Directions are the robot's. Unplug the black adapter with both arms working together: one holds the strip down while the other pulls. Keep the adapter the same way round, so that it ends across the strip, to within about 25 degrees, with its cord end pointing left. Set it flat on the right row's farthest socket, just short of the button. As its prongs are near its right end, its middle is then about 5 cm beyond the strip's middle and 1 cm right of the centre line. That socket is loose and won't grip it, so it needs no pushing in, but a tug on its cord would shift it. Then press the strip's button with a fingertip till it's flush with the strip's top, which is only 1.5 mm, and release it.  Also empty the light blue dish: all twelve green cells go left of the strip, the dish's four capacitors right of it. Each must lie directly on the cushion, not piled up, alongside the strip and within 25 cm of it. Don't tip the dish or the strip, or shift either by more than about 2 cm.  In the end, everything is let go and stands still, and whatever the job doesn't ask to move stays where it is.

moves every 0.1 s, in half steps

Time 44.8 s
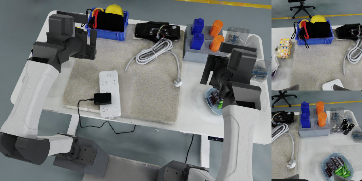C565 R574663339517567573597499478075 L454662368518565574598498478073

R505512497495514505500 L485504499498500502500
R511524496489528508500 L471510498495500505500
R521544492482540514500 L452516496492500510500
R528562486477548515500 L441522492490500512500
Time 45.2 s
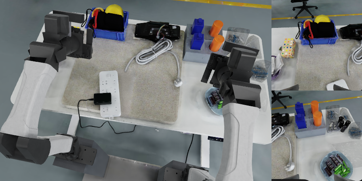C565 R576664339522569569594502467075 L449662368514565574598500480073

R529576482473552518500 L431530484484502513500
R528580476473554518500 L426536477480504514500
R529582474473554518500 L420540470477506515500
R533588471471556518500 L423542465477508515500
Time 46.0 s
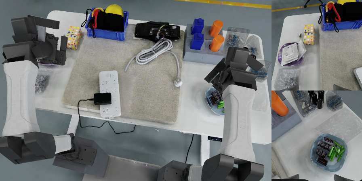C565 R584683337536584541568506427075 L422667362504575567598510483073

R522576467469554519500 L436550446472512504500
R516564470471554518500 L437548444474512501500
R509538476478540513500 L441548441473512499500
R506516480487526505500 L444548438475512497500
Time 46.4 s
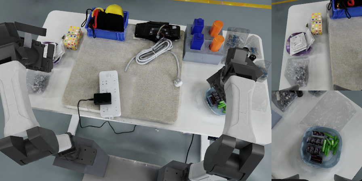C565 R586691335536590523551502414075 L410670355501579561598512482073

R505508483490516502500 L447548433476512493500
R503508485492510500500 L451546431478512490500
R503510487492508500500 L456546427479512488500
R503510487492506500500 L460544427481512486500
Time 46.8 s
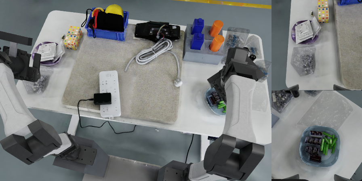C565 R586690334536591521548502412075 L398673345502583556598511481073

R503510487492504502500 L466542423485512485500
R504510489492504502500 L472538426488512482500
R504510489492504502500 L489532445490512484500
R502510489492504500500 L499530453494512483500
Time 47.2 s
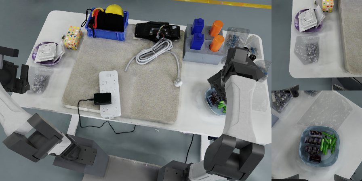C565 R586690334537591521547501412075 L391675334504584554598507481073

R502510489494504499500 L502528459497512484500
R502510489494504501500 L502526459497508484500
R502510489494504501500 L502528463497506484500
R502510489492504500500 L509526474497506484500
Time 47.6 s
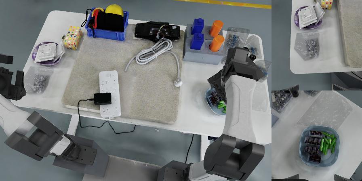C565 R586690334537591521547501412075 L388675329506583555598506480073

R502510489494504499500 L510524478497506484500
R502510489494504501500 L510524480497504484500
R502510489492504502500 L508524478497504484500
R502510489492504502500 L508522478499502484500
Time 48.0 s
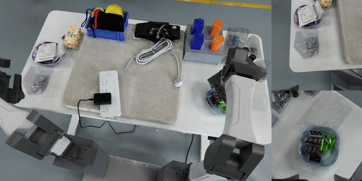C565 R586690334537591521547501412075 L387676326508583555598505479073

R502510489494504501500 L508522478499502484500
R502510491494504501500 L509522482499502486500
R502510491494504499500 L512522487497504486500
R502510491494504499500 L515522493497504486500
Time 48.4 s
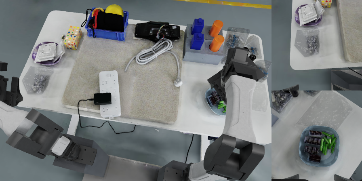C565 R586690334537591521547501412075 L386676324508582556598505479073

R502510491494504501500 L515522495497504486500
R502510491494504501500 L513520495497502486500
R502510491494504499500 L513522495495500487500
R502510491494504499500 L513522495495500487500
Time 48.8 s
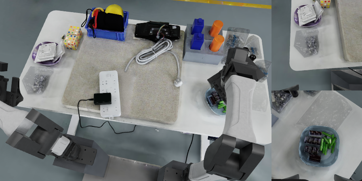C565 R586690334537591521547501412075 L387676324509582557597505478073

R502510491494504501500 L513522495495500487500
R502510491494504501500 L513522495495500487500
R502510491494502499500 L513522495495500487500
R502510491494502499500 L513522495495500487500
R502510491494504501500 L511518496496500489500
R502510491494504501500 L508510498498500492500
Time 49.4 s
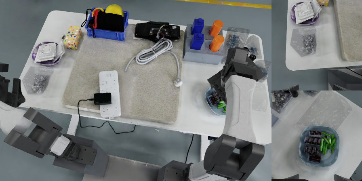C565 R586690334537591521547501412075 L388678324512583555598500478073

R502510491494502501500 L504502499
R502510491494502499500
R502510491494502501500
R502510491494504501500
R502510491494502501500
R502510491494502499500
R502510491494502499500
R502510491494504501500
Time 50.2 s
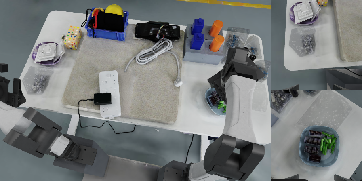C565 R586690334537591521547501412075 L388679324514582555598498478073

R502510491494502501500
R502510491494502501500
R502510491494504499500
R502510491494504499500
R502510491494502501500
R499530504495512505488
R497548517498520509488
R494564528499526513500
R492568530500526512500
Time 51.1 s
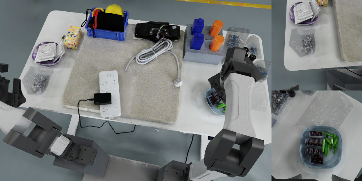C565 R587694337536591519540503408063 L388679324514582555598498478073

R489564527500522512500
R489554517500518510500
R496548509500512508507
R498546502498508509507
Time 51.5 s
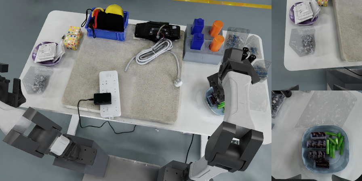C565 R587699340535592519533507406067 L388679324514582555598498478073

R501546496495506507500
R501546496495504507500
R503546493493506506500
R505546493493506506500
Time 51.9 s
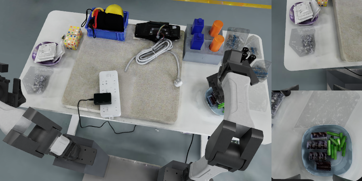C565 R587701341535592519532508406069 L388679324514582555598498478073

R504546491493504506500
R502540489493504506500
R502534489493504506500
R498530490493502506500
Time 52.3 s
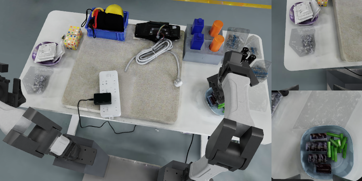C565 R588703341535592519531508405069 L388679324514582555598498478073

R498530490493502506500
R496530489491502506500
R495530487491502506500
R495530487491502506500
R495528487491502506500
R497528486491502506500
R497528486491502506500
R497528486491502506500
R495528487491502506500
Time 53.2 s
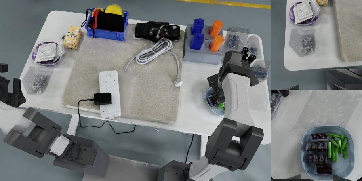C565 R588704342534592520531509405069 L388679324514582555598498478073

R495528487491502506500
R495526487493502504500
R497522486493502504500
R498520488495502503500
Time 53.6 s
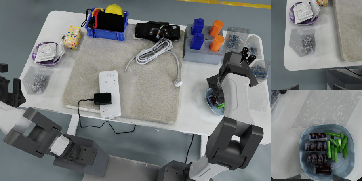C565 R588705341534592518531508405069 L388679324514582555598498478073

R498516490495502503500
R498516490495502503500
R498516490495502503500
R498516490495502503500
R498516490495502503500
R496516491495502503500
R496514493
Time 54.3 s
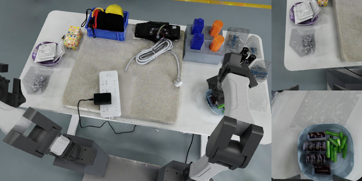C565 R588707340533593517530506405069 L388678324514582555598499478073

R497508495
R498502498
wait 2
R501504494
R506508489496502501500
R507508486496504501500
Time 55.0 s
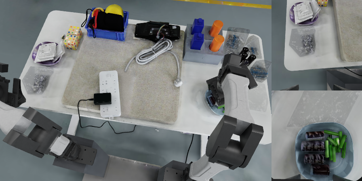C565 R588708340533593515529506405069 L388678324514582555598499478073

R506512489496504501500
R500516492494502501500
R499518494494500501500
R499518496495500503500
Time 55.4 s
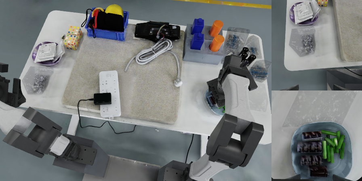C565 R589710338532594513528504404069 L388678324514582555598499478073

R499518496494500501500
R500516498494500501500
R500518498494500501500
R500518498494500501500
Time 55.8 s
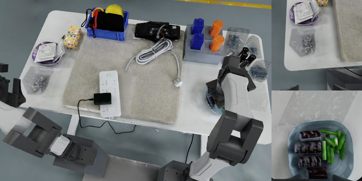C565 R589713338531595510528501404069 L388678324514582555598499478073

R500514498
R500514498494500501500
R500516498
R500516498494500501500
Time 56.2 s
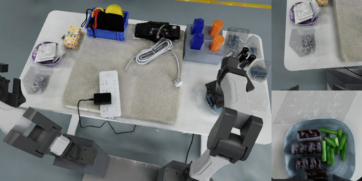C565 R588715338530595507528498404069 L388678324514582555598499478073

R500516498494500501500
R500516498
R500516498494500501500
R500500500500500500500
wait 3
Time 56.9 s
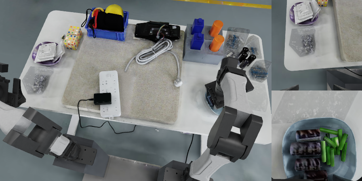C565 R588716337529595506528498404069 L388678324514582555598499478073

R500500500500500500460
R500500500500500500460
R500500500500500500460
R500502498500500500460
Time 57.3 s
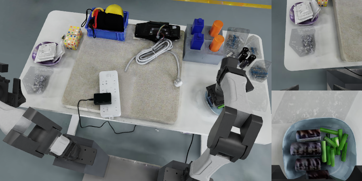C565 R588716338529595506528498404043 L388678324514582555598499478073

R500502498500500500460
R500500498500500500460
R500486500505500497490
R500470502511500496490
R501448504517500494490
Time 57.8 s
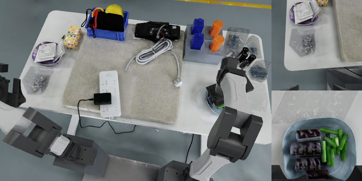C565 R588716337530595507528498404043 L388678324514582555598499478073

R501426506523500491490
R498406511516490490490
R494396509507480493490
R488398511496470493490
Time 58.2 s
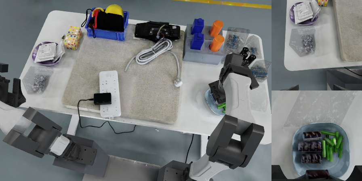C565 R589705339532594514531504405043 L388678324514582555598499478073

R485402507490462492490
R483438495487468495490
R487472484485478497490
R492494479485488499490
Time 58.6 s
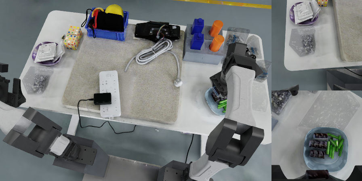C565 R587695340532593516542501409043 L388678324514582555598499478073

R495498487489492498490
R497492495495494497490
R500488500499494496490
R500488502501496496490
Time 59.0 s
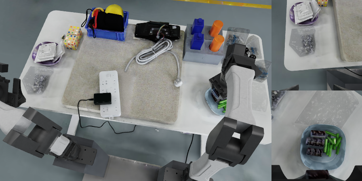C565 R587696339531594513543498410043 L388678324514582555598499478073

R500486502501496496490
R499488504501496496490
R499488504501496496490
R501486504501496496490
R501486504501496496490
R498486502501496496490
R499486504501496496490
R499486504501496496490
R501486504501496496490
R501486504501496496490
R501486504501496496490
R501486504501496496490
R501486504501496496490
R501488504501496496490
R501490504
R500494502
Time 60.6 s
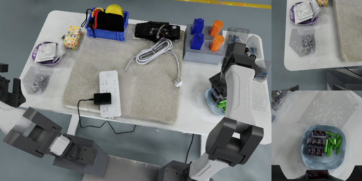C565 R587695339532594514544498410043 L388678324514582555598499478073

hold
hold
hold
hold
R476498503502488498490
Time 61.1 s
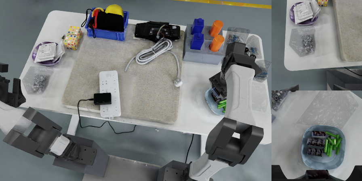C565 R587695339532594514545498411043 L388678324514582555598499478073

R450498506502478498490
R426500509502470500490
R418498509504466499490
R418494507506466501490
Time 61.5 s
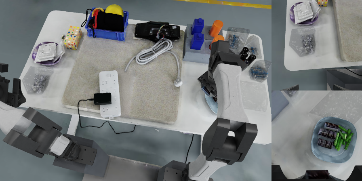C565 R575696341530594517559496419043 L388678324514582555598499478073

R420490506508468500490
R418488509510468500490
R418492509509468502490
R418492509509468502490
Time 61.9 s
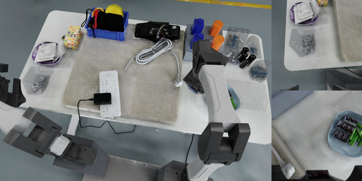C565 R562695343527593524573496432043 L388678324514582555598499478073

R418492509509468502490
R416494509507466503490
R414494510507466503490
R417494511507466503490
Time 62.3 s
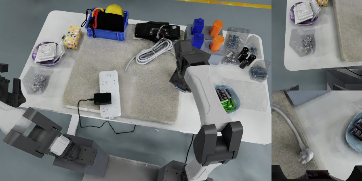C565 R548695344523593530584496446043 L388678324514582555598499478073

R415492515507466505490
R414492520507466505490
R413496522507466505490
R411500523505466505490
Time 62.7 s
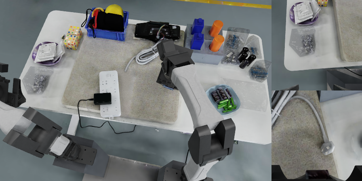C565 R537693345518592535592497461043 L388678324514582555598499478073

R410502521503466505490
R410500521503466505490
R410500519503466505490
R410502517503464505490
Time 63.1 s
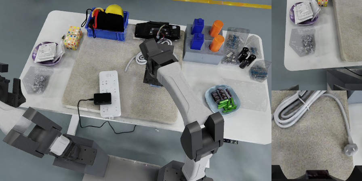C565 R521694348511592539598497480043 L388678324514582555598499478073

R409506515503464505490
R411518512503474505490
R417524511501486506490
R441522510501494506490
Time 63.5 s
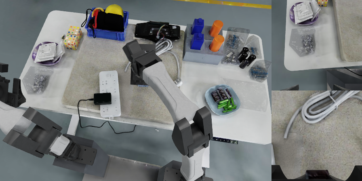C565 R508696349505592540600496495043 L388678324514582555598499478073

R451524512
R461522510503504505490
R462522512503506505490
R468518513503506505490
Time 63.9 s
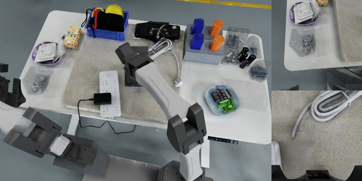C565 R503700349505592539600497496043 L388678324514582555598499478073

R474518514503504505490
R482518514505506505490
R487518515505506505490
R488518513505504505490
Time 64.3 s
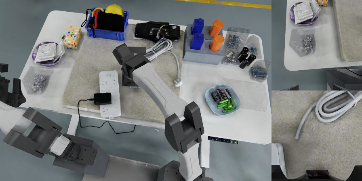C565 R500701350504591540600498495043 L388678324514582555598499478073

R491524508
R497530505
R498534502
R498532502
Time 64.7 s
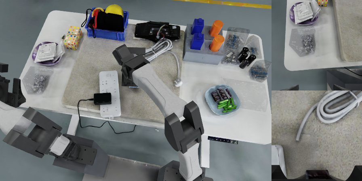C565 R500703351503591542600499495043 L388678324514582555598499478073

R498526502
R498522502
R498520502498504500520
R500520500498504500520
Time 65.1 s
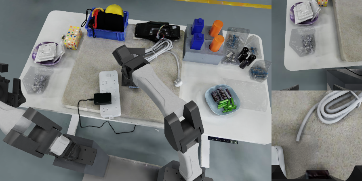C565 R499704351503591542600499495051 L388678324514582555598499478073

R500518500498504500519
R500514500
R500514500
R500514500
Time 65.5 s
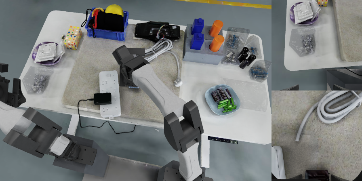C565 R499704351503591542600499495061 L388678324514582555598499478073

R500514500
R500514500
R500514500
R502514498
R502512498
R502510498
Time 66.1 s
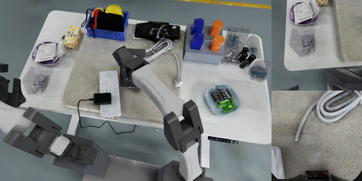C565 R499706351503591541600499494061 L388678324514582555598499478073

R500504500
R502504500
R502504500
R502504500
R502504500
R502504500
R502504500
R502504500
R502504500
hold
R501478496
R500452492
R514430489498506500500
R527414490500512502500
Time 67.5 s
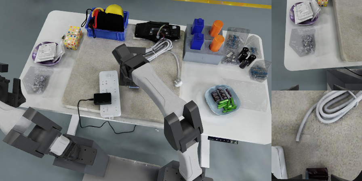C565 R499701351503591541600499493061 L388678324514582555598499478073

R553424489500522502500
R577436486498530500500
R600444488500538502500
R604444491503542504500
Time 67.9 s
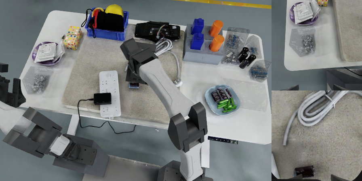C565 R509697351509592538598499479061 L388678324514582555598499478073

R602456489505542505500
R596468488505540505500
R593480487503538504500
R591482494505538505500
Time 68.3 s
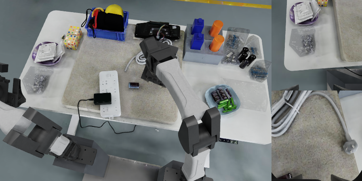C565 R525696350517593534591499458061 L388678324514582555598499478073

R589480498507540505500
R590478500509540506500
R588476502511540506500
R586476503511538506500
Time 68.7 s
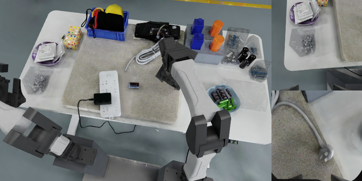C565 R540698349523593529580499440061 L388678324514582555598499478073

R586476503511538504500
R586478501511538504500
R586478501511538504500
R587478498511538504500
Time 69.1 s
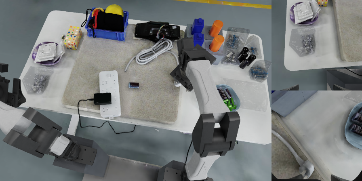C565 R554699350527593524566500425061 L388678324514582555598499478073

R586478501511538504500
R588480500511540502500
R587482498509540502500
R585486499509538502500
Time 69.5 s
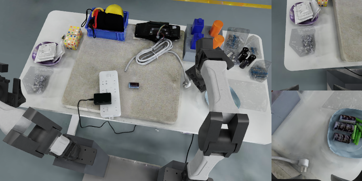C565 R568699349530593520548503413061 L388678324514582555598499478073

R585494497507538503500
R583502497507538503500
R555502501506526501500
R545510501504516501500
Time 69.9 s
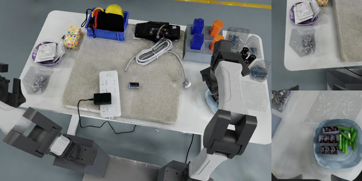C565 R581700348533593515532504405061 L388678324514582555598499478073

R538514498504506499500
R540518496
R534514495
R530508498
